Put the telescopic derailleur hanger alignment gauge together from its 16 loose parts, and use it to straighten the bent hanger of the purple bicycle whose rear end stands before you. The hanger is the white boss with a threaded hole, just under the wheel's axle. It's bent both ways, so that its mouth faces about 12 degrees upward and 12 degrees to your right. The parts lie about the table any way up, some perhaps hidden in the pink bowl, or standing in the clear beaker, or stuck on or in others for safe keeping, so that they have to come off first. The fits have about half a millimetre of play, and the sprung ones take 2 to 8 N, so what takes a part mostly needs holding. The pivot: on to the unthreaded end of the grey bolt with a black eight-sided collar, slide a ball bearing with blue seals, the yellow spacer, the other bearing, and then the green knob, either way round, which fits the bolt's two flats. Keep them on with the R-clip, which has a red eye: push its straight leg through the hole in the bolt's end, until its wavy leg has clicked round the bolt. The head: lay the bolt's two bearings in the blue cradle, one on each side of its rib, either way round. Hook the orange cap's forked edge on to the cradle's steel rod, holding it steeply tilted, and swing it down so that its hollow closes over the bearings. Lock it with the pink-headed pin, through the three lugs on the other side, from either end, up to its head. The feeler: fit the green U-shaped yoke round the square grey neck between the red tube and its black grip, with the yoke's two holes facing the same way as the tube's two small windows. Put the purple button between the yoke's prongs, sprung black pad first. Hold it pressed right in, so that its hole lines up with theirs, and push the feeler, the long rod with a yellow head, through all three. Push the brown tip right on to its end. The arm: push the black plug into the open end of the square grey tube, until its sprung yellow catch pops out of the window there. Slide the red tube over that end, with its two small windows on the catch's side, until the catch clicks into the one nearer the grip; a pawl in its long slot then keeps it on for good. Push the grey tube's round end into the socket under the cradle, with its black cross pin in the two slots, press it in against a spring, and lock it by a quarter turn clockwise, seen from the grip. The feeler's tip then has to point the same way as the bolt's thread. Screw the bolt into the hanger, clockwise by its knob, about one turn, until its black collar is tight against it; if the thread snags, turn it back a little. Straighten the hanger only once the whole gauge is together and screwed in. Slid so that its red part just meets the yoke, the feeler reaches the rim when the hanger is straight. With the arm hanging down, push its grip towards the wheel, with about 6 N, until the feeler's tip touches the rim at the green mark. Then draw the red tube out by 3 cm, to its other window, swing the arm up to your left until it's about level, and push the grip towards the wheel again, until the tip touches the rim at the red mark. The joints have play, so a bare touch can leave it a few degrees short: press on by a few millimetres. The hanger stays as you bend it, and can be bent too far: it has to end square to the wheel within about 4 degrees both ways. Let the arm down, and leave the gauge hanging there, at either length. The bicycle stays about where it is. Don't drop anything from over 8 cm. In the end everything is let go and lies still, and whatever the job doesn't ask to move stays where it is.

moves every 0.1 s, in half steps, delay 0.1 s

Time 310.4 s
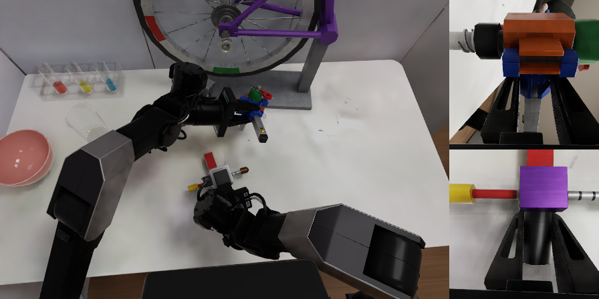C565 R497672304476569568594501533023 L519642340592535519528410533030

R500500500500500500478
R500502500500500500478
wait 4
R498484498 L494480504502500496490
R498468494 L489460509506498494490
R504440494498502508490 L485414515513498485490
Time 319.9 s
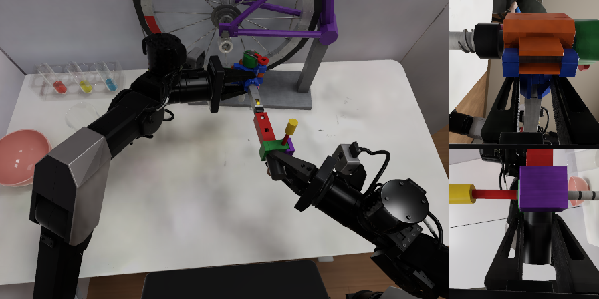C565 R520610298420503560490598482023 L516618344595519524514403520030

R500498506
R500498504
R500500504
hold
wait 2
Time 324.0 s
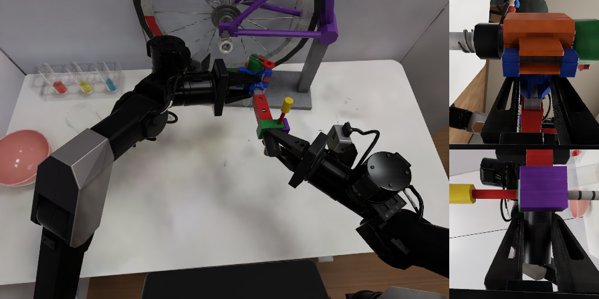C565 R519611309422503562490598481023 L518617341596517520513403520030

R499506510 L500496498502500500490
R497506516 L496500504500498502490
R495506522500500500490 L494504506
R495506524 L492502508500496500490
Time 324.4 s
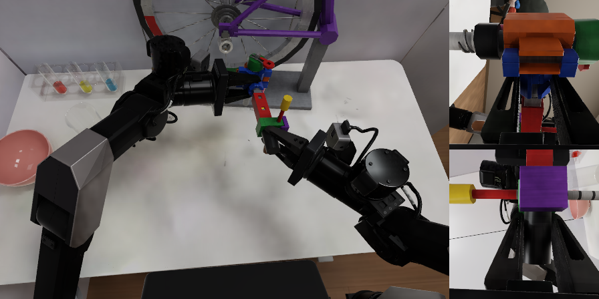C565 R519611311422503562490598481023 L517617342596518520514403521030

R497508524500500500490 L494506508
R497506522 L496508504500498502490
R499504516
R499504510 L500502502
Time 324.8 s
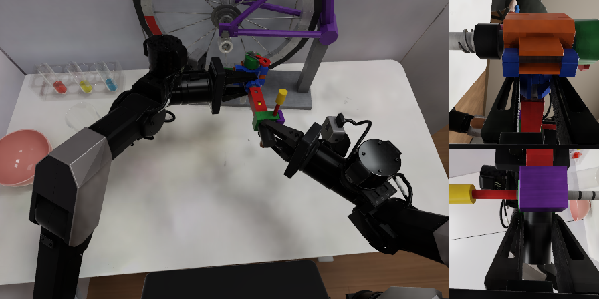C565 R517612314421503561490598481023 L516618343596518523514403520030

R502502508 L502502498
R500500504500500500490 L500502500
R498498498500498500490 L500504500500500500490
R498498496 L498506504
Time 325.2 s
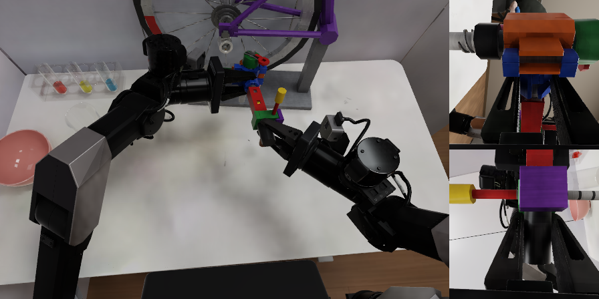C565 R517612315421503561490598481023 L516618344595518523514403520030

R498498494500498500490 L496506506500498502490
R498498494 L496506506
R498498494 L498504506
R498498496 L498504504
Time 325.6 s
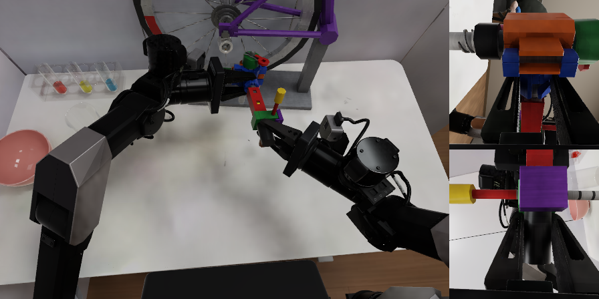C565 R517613315421504561490598481023 L516618344595519523514403521030

R498498496 L498504504
R500498496 L498504504
L498504502
L500504502
L500504502
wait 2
R500498500502500500514
R500498500502500500509
R500500500500500500506
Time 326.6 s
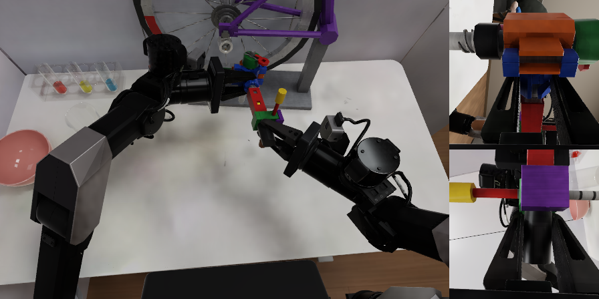C565 R517612315421503561490598481028 L516619344595519523514403520030

R500504500
L500496498
L498496498
L498496500
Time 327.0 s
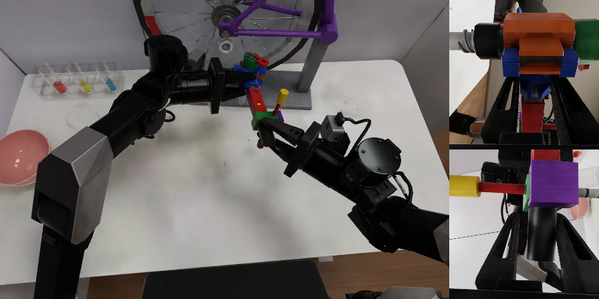C565 R517612315421504561490598481032 L516620344595519523515403521030

L500494500
L500494500
L500494500
L500496500
L500496500
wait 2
R514504497
R528506493
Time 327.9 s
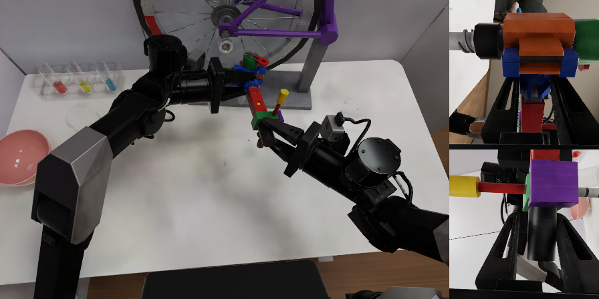C565 R517612314420503560490598481032 L516619345595519524514403521030

R543506490 L500498498
R551508487 L498494498502500500490
R536504492 L496482496520500501490
R520502497 L494472492536502502490
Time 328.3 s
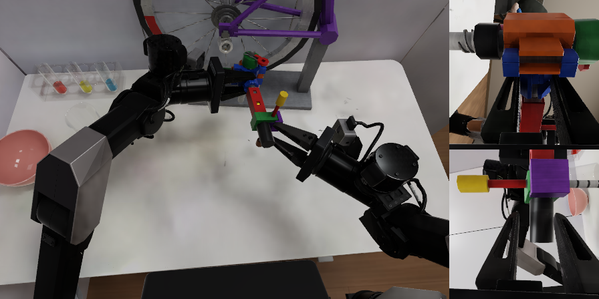C565 R523613312420503559490598482031 L515619345595519524515403518030

R508504498 L491454485556506503490
R504508500 L487442481572508504490
R502510502498502498507 L487442479578508502490
R500512506500502498507 L485450479580508502490
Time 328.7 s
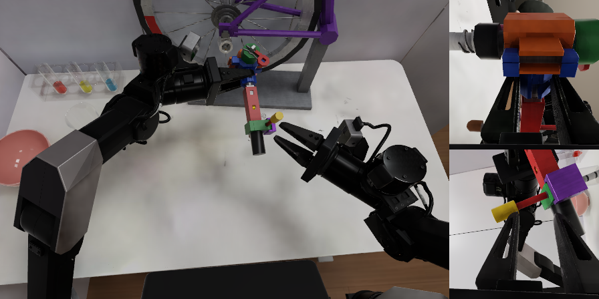C565 R525612312420502560489598483033 L513611343596511527518405474030

R492510530501506490532 L485488481578508504490
R485506553501510484529 L485522483576506506490
R475502593503516476540 L487556485574506508490
R468502620506520470530 L487574485574506508490
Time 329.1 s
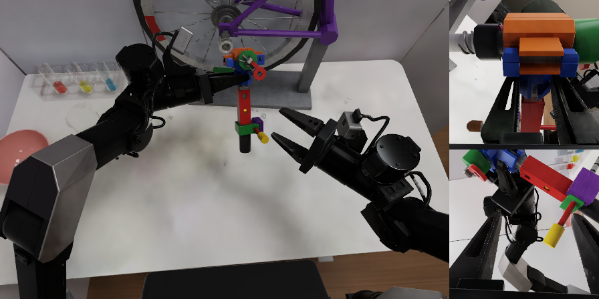C565 R524612319424506565496599486070 L511608339597498524517438424030

R463508636506520468521 L488568491562504505490
R463516638504522466507 L490562495548504505490
R465522626502520468500 L491540518528502501490
R466524612499516472500 L492522538510500501490
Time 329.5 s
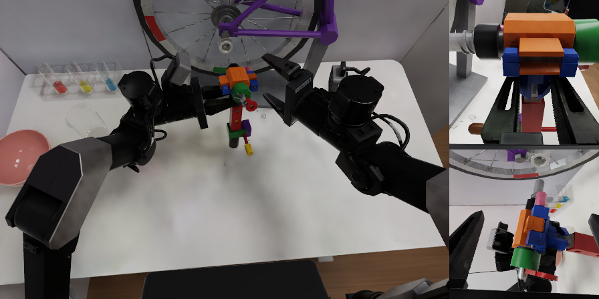C565 R520609343438516577516598492097 L508618337598492518515475404030

R476524575499510482500 L494512540
R482524543497506490500 L494506530
R491524518494502496500 L499504514
R494510508 L502504506
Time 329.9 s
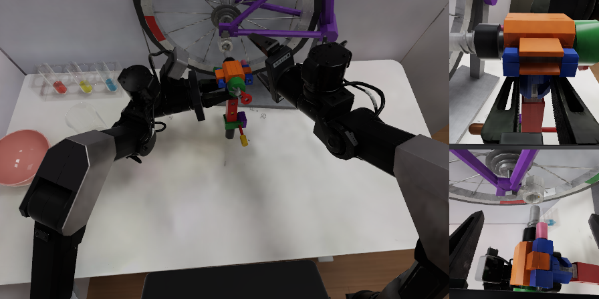C565 R516612356446523581526596490097 L506620344598492518516478404030

R498506502 L502504502
hold
L502504500
L502504500
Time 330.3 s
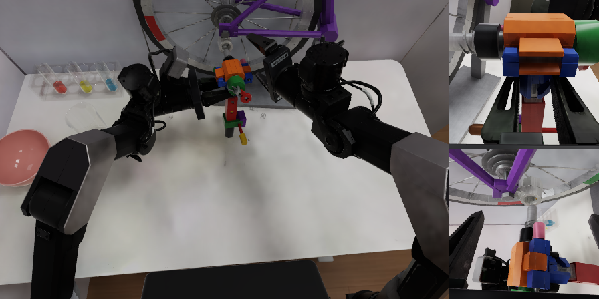C565 R516613357446524581526596489097 L506620344598492518516478404030

hold
hold
hold
hold
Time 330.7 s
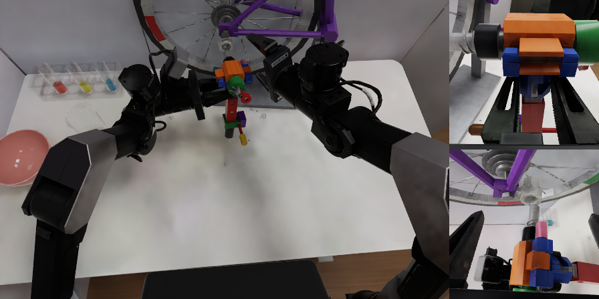C565 R516613357446524581526596489097 L507621344598492518516478404030

hold
L502494504502500496490
L502490508504498492490
L500494508
L500502508500502500490
L500504506
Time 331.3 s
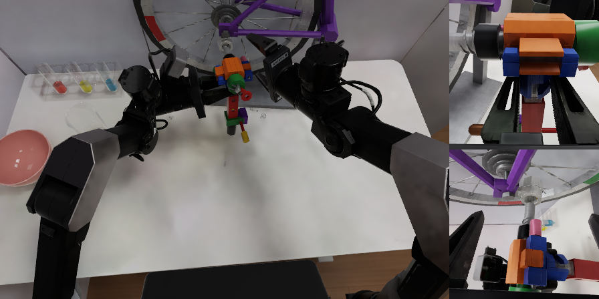C565 R516613357446524581526596489097 L507620345598488518515480403030

L498502502
L498502502
hold
L496500500500496500490
L494498498
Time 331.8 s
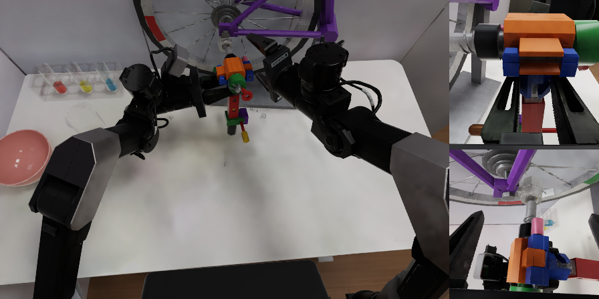C565 R516613357446524581526596489097 L507620345598489517514480403030

L496500500
L496496504
L498494504
L498496504
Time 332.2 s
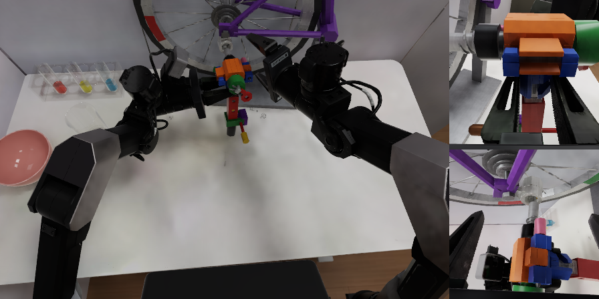C565 R516613357446524581526596489097 L507621345598489518515479403030

hold
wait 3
L498500506
L495500510
L495502512
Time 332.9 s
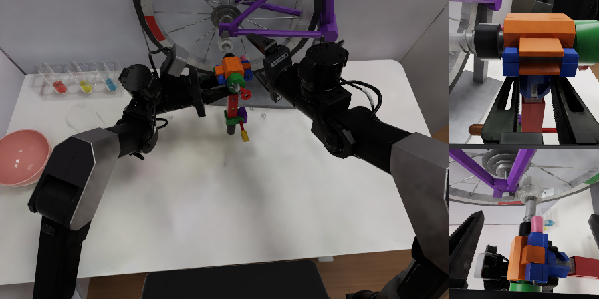C565 R516613357446524581526596489097 L507620346598489518516480403030

L497502510
L499504512
L499504512
L498502508
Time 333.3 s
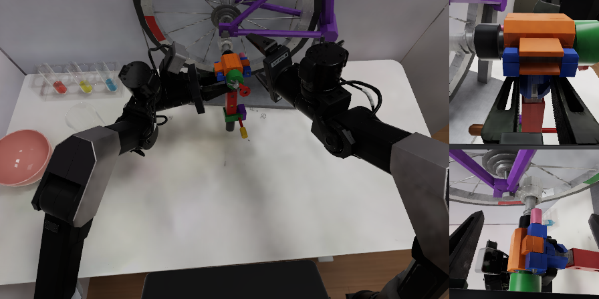C565 R516613357446524581526596489097 L506621348598489519516480403030

L498502508
L498500508
L498500506
L500502504
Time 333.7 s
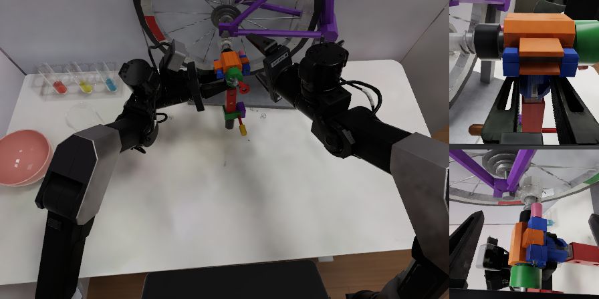C565 R516613357446524581526596489097 L506621350598489519516480403030

hold
hold
hold
hold
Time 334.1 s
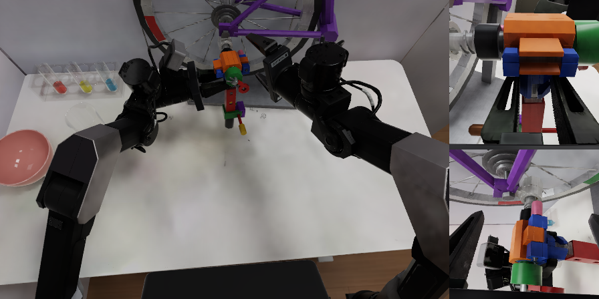C565 R516613357446524581526596489097 L506621351598489519516480403030

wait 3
L498500502
L498500504
L500502508
L497502510
L495504514
L495504516
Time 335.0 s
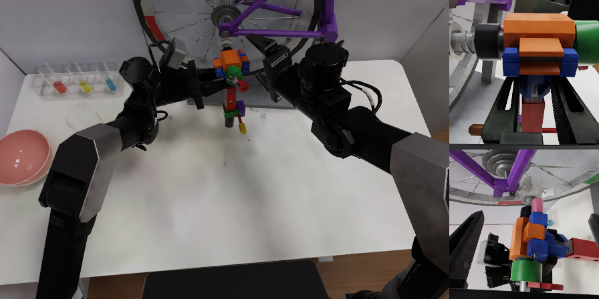C565 R516613357446524581526596489097 L506621352598489518515480403030

L497502512
L497502510
L497502512
L495502512
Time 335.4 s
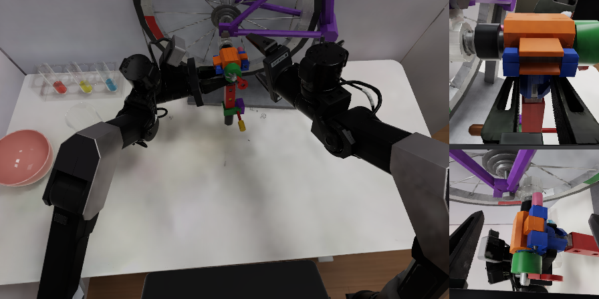C565 R516613357446524581526596489097 L505622354598489518515480403030

L495502510
L498500506
L498500504
L498500504
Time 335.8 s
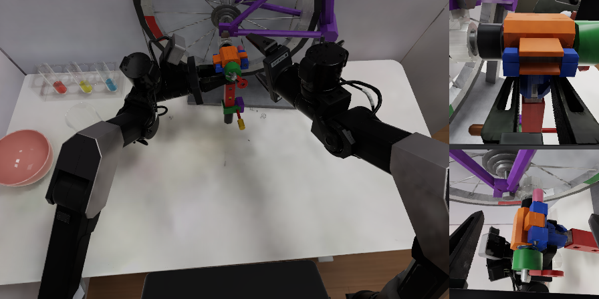C565 R516613357446524581526596489097 L505622355598489517515480403030

L496500504
L496500504
L498502504
L498500504
L498500504
L498500504
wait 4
L498502502500500500515
L498500502500500500515
L498502502500500500512
L506508492
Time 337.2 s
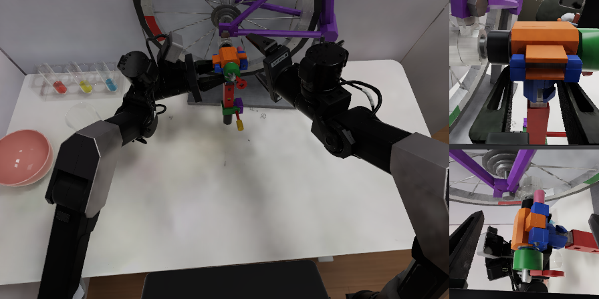C565 R516613357446524581526596489097 L504621356597488520517481403042

L506508492
L506506492
L504504494
L502504496
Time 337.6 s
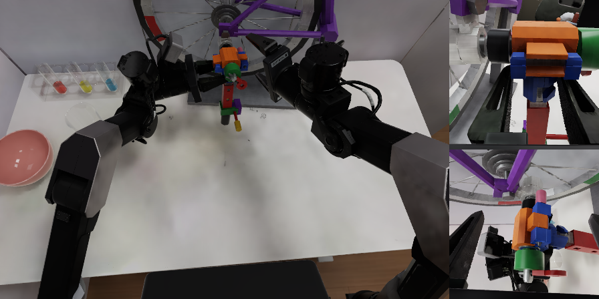C565 R516613357446524581526596489097 L504621356597488519516481403043

L502504498
hold
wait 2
L490502497
L480504495
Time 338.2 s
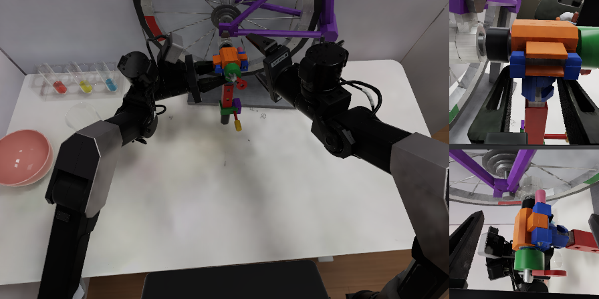C565 R516613357446524581526596489097 L504621355598488518516481403043

R500498500502500498500 L456504492
L436508491
R496492492507498484500 L426510494494496500522
R495486486514496469500 L428512496490494499522
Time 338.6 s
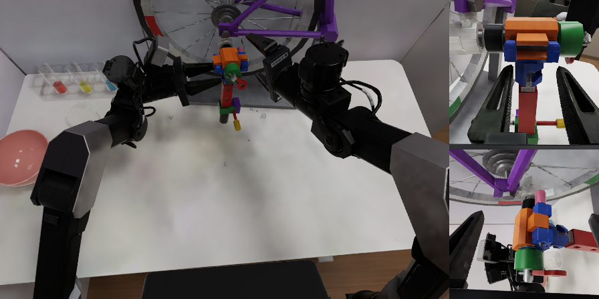C565 R516613357446524581529595491097 L496621353598487517515482403048

R489478477523494449500 L449496513472480501540
R485470471529492435500 L464476530456468500535
R482464465530490429500 L486448533446464497521
R480464463530488429500 L500436534442462495505
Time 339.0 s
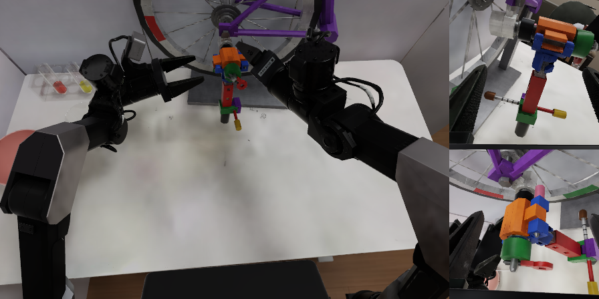C565 R515611353455532583565576507097 L486619357593493536530459414095

R478468463530488429492 L509450522458472498500
R478472463530488429492 L507464512474484499500
R478486461530488429477 L501490510486492499500
R478498463530490429481 L502508506494498502500
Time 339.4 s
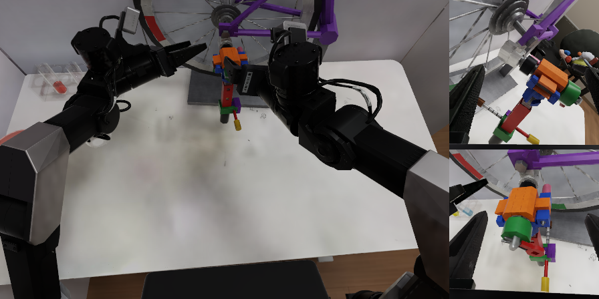C565 R512605347466534588593528525086 L486608361585501552542439433098

R478508461528490427473 L502512504
R478516461528488427481 L502512504
R478520463528488427489 L502512504
R480520463528490427500 L502514504
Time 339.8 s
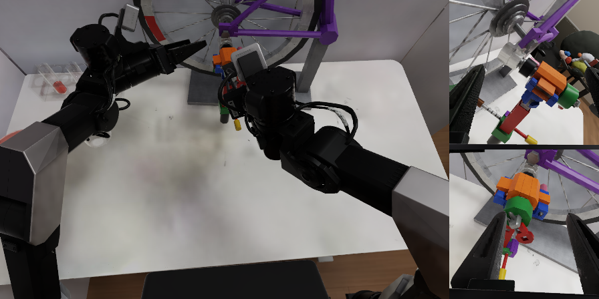C565 R510606341478529593590470531054 L486607361585502553542438434098

R480522465524490433500 L500514504
R480524469521490441500 L500508502
R486518491514494463500
R493514510507498482500
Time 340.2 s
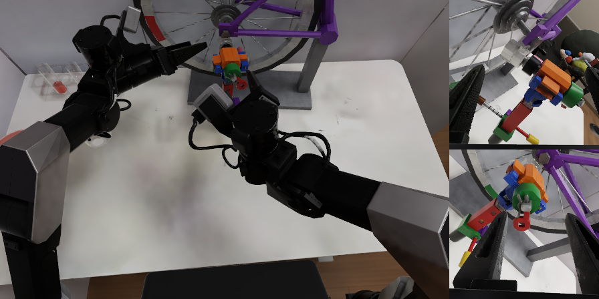C565 R506608336483520596565429527053 L487609362585503553543437435098

R499510518502500492500
R501512518
R501508512
R502504506
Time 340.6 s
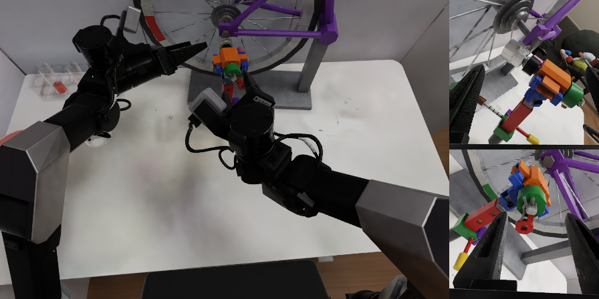C565 R506609337483519597561425525053 L486609362585503553543437435098

hold
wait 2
R501512514500502506493
R501520524501506514493
R500522530501506510500
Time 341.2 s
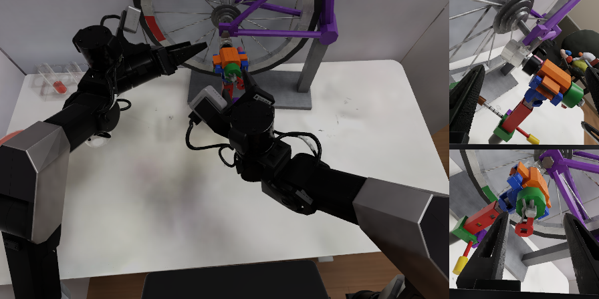C565 R506609339483518597564427524048 L486609362585503553543437435098

R498522530500504506500
R499516520
R499508518
R497506516500500498500
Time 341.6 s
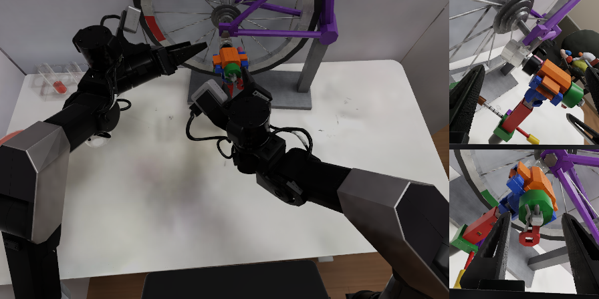C565 R505612344485517597568430523046 L486609362585503553543437435098

R499506518
R499508518
R499508512
R499508512
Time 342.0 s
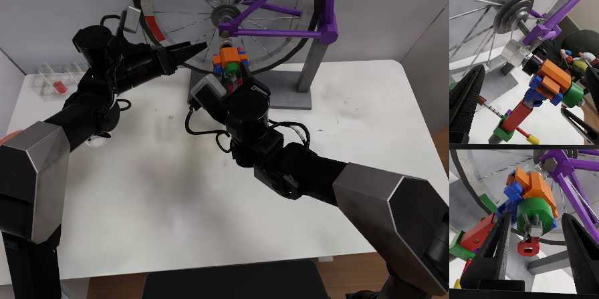C565 R505612346485516597568430522046 L486609362585503553543437435098

R499506514
R499504510
R502506504
R500504502
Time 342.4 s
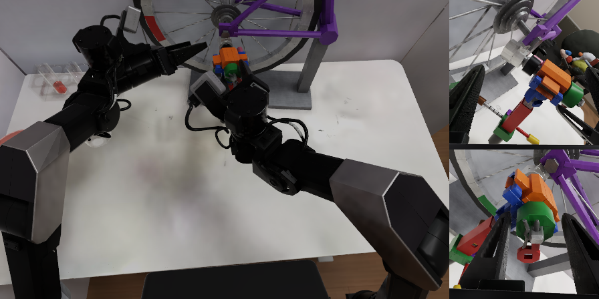C565 R505613348485516597568430522046 L486609362585503553543437435098

R500504500498500498460
R500504500498500498460
R500502500500500498468
R500502500500500500469
